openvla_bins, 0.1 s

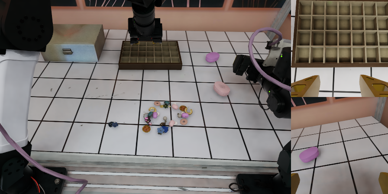R 360 -111 610, 14 -54 83, 98 19 -4, 93. L 2 -193 644, 4 18 98, 100 -3 -3, 40. Camera 468, -1 -69 -72

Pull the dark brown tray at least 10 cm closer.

128 128 128 128 128 128 255 132 127 133 122 129 128 111
